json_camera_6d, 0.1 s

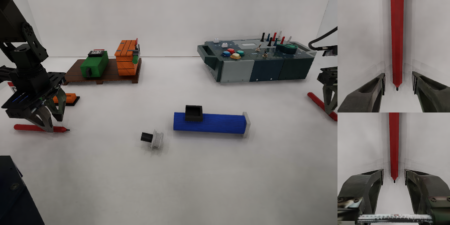R 426 -7 503, 1 80 60, 100 -1 -1, 35. L -271 24 469, 0 80 60, 9 -60 80, 34. Camera 324, -1 -80 -60
{"right": {"position": [0.426, -0.007, 0.503], "rotation": [0.006, -0.596, 0.803, 1.000, -0.005, -0.012], "gripper": 0.035}, "left": {"position": [-0.271, 0.024, 0.469], "rotation": [-0.996, -0.053, 0.068, 0.086, -0.595, 0.799], "gripper": 0.034}}

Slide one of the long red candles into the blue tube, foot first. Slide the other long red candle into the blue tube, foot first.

{"right": {"position": [0.425, 0.001, 0.506], "rotation": [0.009, -0.588, 0.809, 1.000, -0.002, -0.013], "gripper": 0.034}, "left": {"position": [-0.269, 0.033, 0.474], "rotation": [-0.995, -0.062, 0.081, 0.103, -0.592, 0.799], "gripper": 0.035}}
